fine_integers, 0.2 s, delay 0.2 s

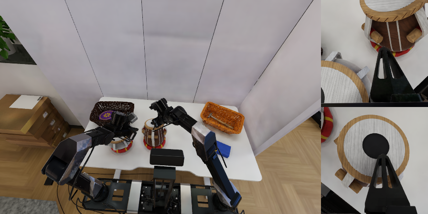R 369 43 216, 44 36 -82, 63 -77 0, 0. L 304 161 203, 54 -50 -68, -66 -75 2, 0. Camera -130 13 928, 65 2 -76, 6 -100 2
36940,4287,21575,-26565,-9487,-8317,0,30377,16102,20343,24663,-9197,10584,0

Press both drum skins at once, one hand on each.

36943,4291,21571,-26560,-9493,-8318,0,29025,25526,20840,29014,-4495,7907,0
